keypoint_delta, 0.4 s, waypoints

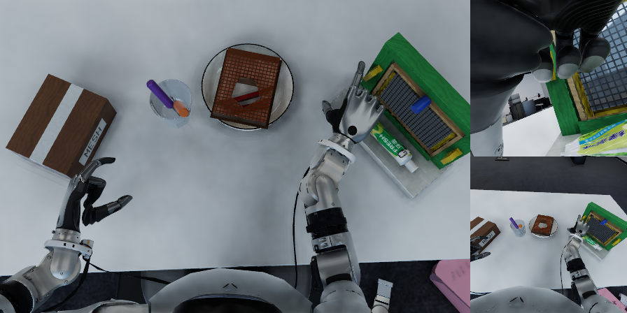R 205 870 356, -9 60 79, -57 62 -53, 81, tips -5 -44 140, -6 -146 132, 13 -74 87, 27 -78 83, 40 -81 75. L -195 822 170, 87 26 42, -41 -11 91, 58, tips -9 60 136, -10 133 133, 5 79 82, 19 82 79, 34 82 75. Camera 947, 0 97 25, 100 0 0

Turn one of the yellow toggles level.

R512499487502499502498505496i500500500 L501500499497499506501500498t501502500i500499500
